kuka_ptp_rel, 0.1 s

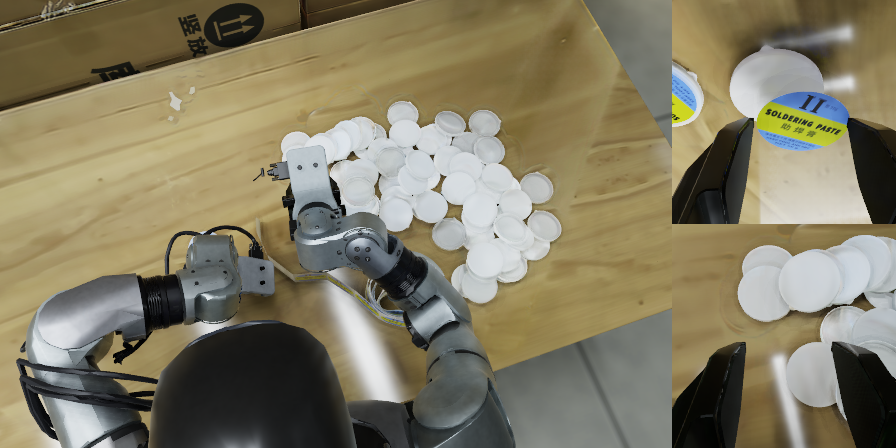R joints -50 -19 18 -10 83 53 -77, 360 -83 97, 76 -9 -65, -11 -99 0, 40. L joints -99 37 -99 -15 -16 78 -64, 252 112 41, 1 30 -95, -98 18 5, 46. Camera 65 -40 763, 32 -9 -94, -26 -97 0

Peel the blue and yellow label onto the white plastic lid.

R: GRIP(41.2)
L: PTP_REL {A1 -0.01, A2 -0.03, A3 -0.03, A4 -0.16, A5 0.17, A6 0.19, A7 -0.02}
L: GRIP(41.5)
